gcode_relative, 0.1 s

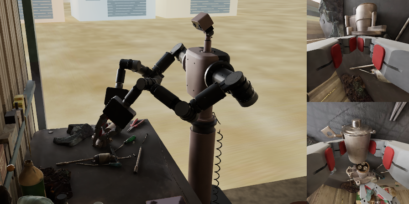R 542 -116 23, 24 32 -92, -81 58 -1, 54. L 630 59 76, 49 -36 -79, -64 47 -61, 11. Base. Camera 753 1657 856, -24 -91 -34, -97 26 0

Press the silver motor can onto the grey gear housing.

T1 G91 G1 X1.5 Y0.2 Z1.1 A0.0 B-0.2 C0.0 S44.0
T2 G91 G1 X-0.2 Y-0.9 Z0.4 A0.0 B0.0 C0.0 S10.7
